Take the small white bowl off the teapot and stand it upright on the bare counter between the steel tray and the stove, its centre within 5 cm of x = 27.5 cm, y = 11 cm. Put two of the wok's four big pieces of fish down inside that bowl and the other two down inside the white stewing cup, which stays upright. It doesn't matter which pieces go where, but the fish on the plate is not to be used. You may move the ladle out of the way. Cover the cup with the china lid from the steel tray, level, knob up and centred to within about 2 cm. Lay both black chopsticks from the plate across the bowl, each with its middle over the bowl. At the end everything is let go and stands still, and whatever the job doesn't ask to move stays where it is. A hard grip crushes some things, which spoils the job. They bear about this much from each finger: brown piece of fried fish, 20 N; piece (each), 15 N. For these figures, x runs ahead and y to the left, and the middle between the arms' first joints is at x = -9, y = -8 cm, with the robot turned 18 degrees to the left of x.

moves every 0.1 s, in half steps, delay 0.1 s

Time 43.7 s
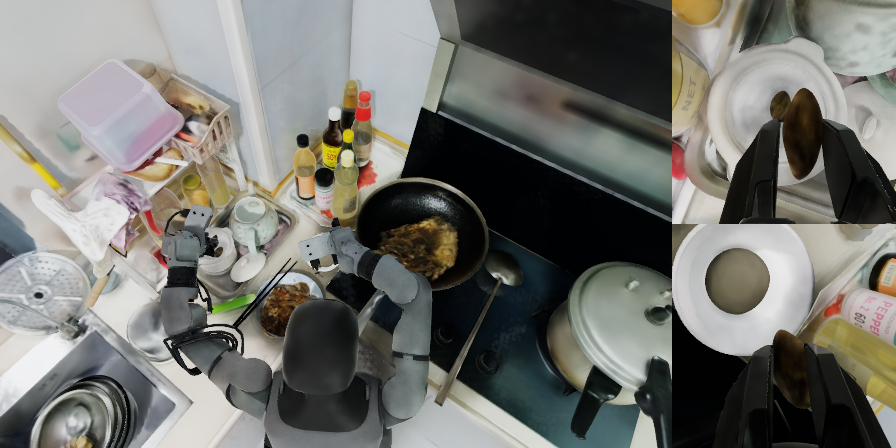C558 R500730380481586547466449579016e536675325 L423729379512586550598499478023e430692317

R488580510499476486500 L488556514493496503500
R495570515499488492500 L495554515494498503500
R499558516497498496500 L494550511493498503500
R499552516 L494544509494498503500
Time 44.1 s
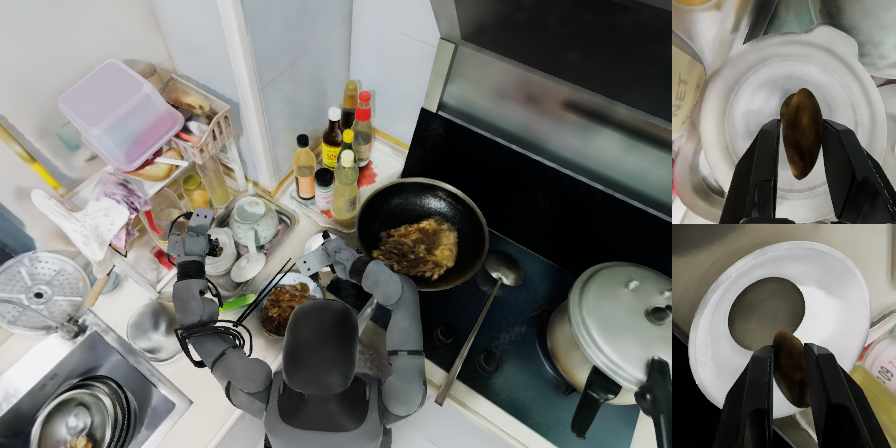C558 R497744380481589542453454575016e531683327 L423738382510588547598499479023e435694322

R502530512500502498520 L491526506496498503514
R506510509502502500520 L492510501498500502510
R507498507502502500513 L494502499500500502505
R505500503
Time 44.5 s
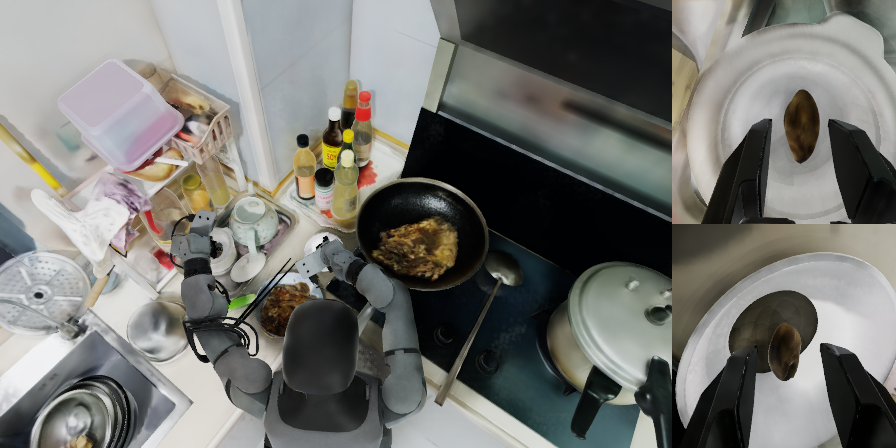C558 R497748381482589542453454576035e529688327 L422741382510589545598500480033e438695324

R505500503
R505500503
R505500503
R506472501502500502500 L497486496
R507442497507500503500 L497472493504500499500
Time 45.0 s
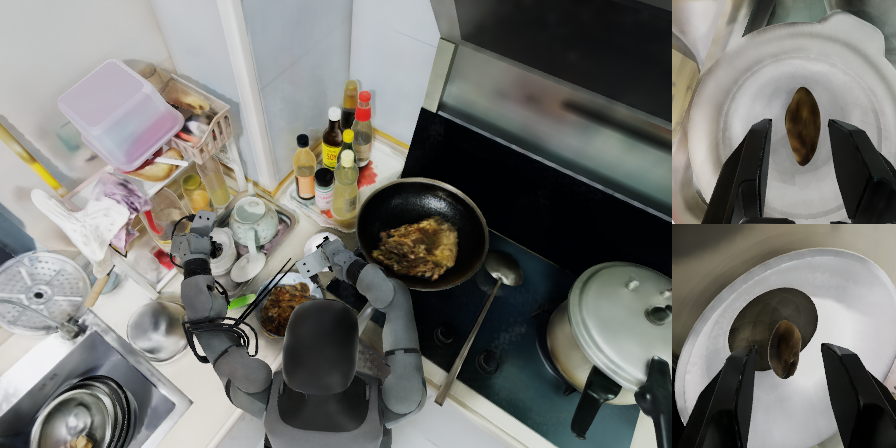C558 R498747381482589543453454576035e530686327 L421741382509589545598501480033e437695323

R513400492506508511500 L497450486506500499500
R509378484502514520500 L503436485510502498500
R517374483496526531500 L511440484509502494500
R517382483489532541500 L515446481509502492500
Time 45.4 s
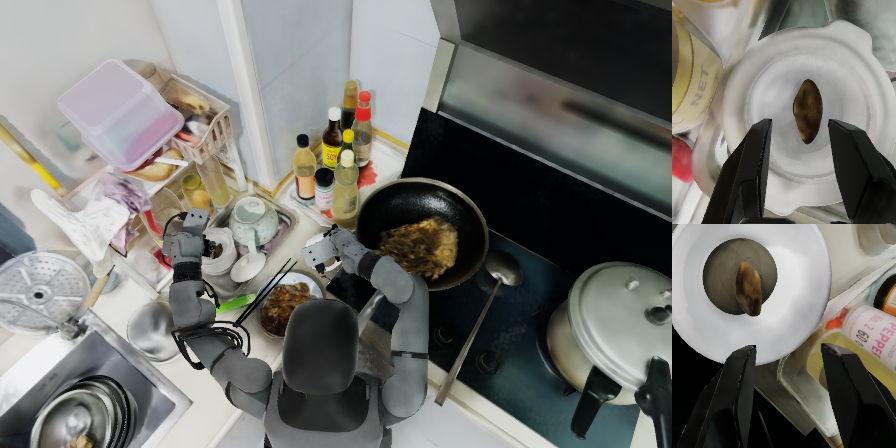C558 R502729382480585549462448576035e537676325 L420733380508587549598501481033e432693319

R525392483484538544500 L528462476508502488500
R532396486482540546500 L536474473509502484500
R552420486477540541500 L559486467512504475500
R568442485472540538500 L573486464516504468500
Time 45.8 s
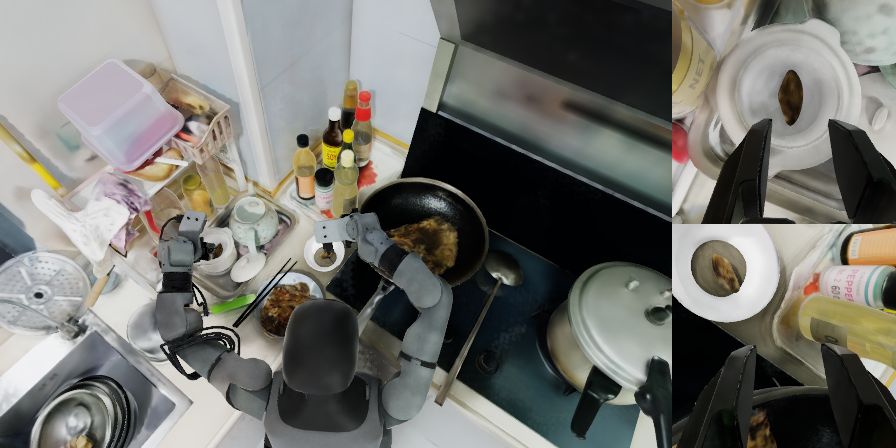C558 R511709380471583548499450587035e547667320 L423729374514584552598495482033e426694311

R587474486467540533500 L581486465520504466500
R597494486465540531500 L582482470526504463500
R597526488463542529500 L566486484526502467500
R595548488462544527500 L553492498525502469500
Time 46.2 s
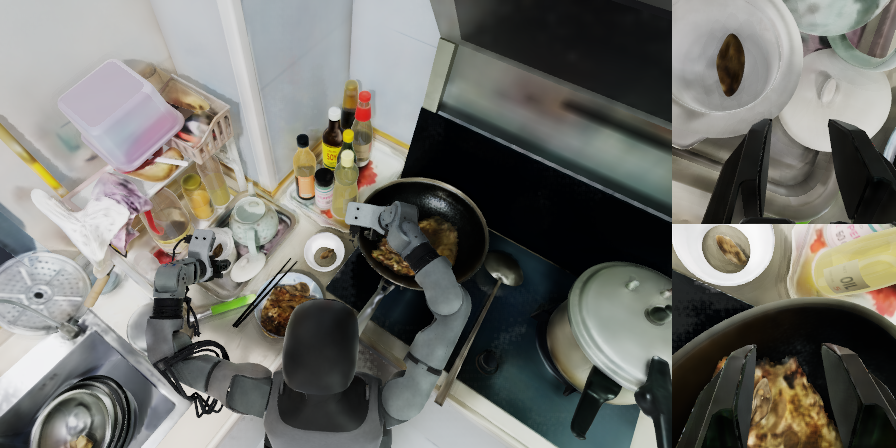C558 R529708378468586539530470591035e554668317 L435734365529578555596477481033e422701302

R588568490464544525508 L531506513522502476500
R584574490466544525508 L517526515517500481500
R564562492473534519506 L507530515514500487495
R548544495481526516500 L500526512511500492495
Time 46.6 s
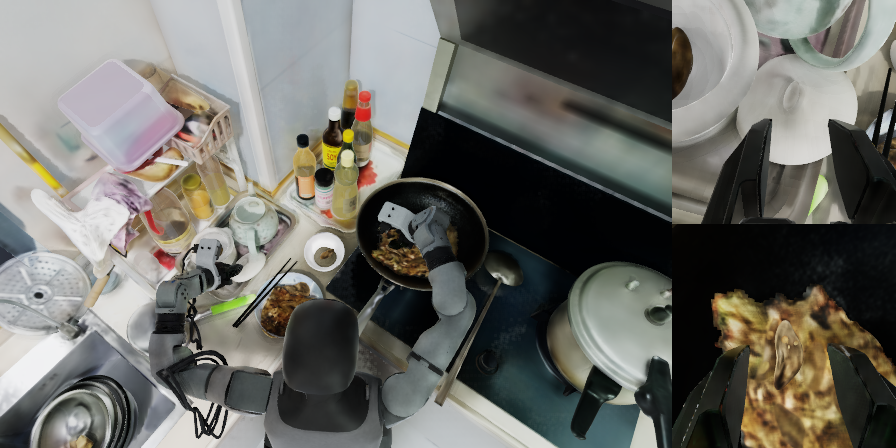C558 R545721376466589529556494583043e557674318 L440738367540568561591466478031e421708298

R520520498492512510500 L498510509507500497500
R506508501497506507500 L496506503
R496500501 L496502501
R496500501
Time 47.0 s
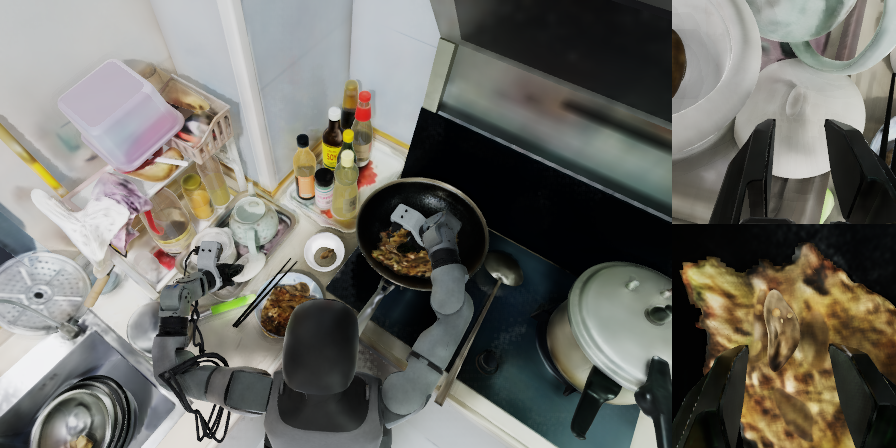C558 R548724376465589528560499580044e557677319 L440739368541565563591465477029e422710297

R494500499
R492500500
R494500499
R496500499
